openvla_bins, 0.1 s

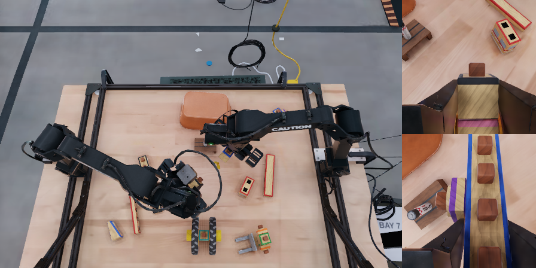R 105 46 950, -4 23 97, 77 63 -12, 31. L -19 151 855, 54 -2 84, 62 69 -38, 31. Camera 1021, -1 -41 -91

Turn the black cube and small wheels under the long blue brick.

140 118 141 149 138 111 0 128 128 128 128 128 128 0
